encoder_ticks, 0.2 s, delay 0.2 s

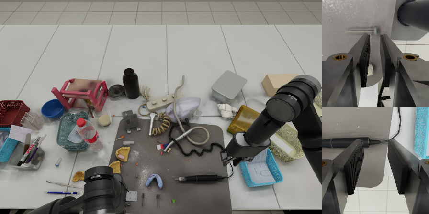R joints -42 57 60 -102 56 125 39, 451 -353 144, 0 -1 -100, 0 -100 1, 27. L joints -113 -112 157 -94 -18 123 11, 336 16 55, -4 1 -100, -100 -2 4, 11. Camera 254 -114 771, 57 0 -82, 0 -100 0
1571,2694,2728,893,2686,3466,2489,27,762,776,3833,978,1846,3446,2172,11

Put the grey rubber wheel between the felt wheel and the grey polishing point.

1571,2694,2728,893,2686,3466,2489,30,683,787,3725,948,1816,3512,2000,30
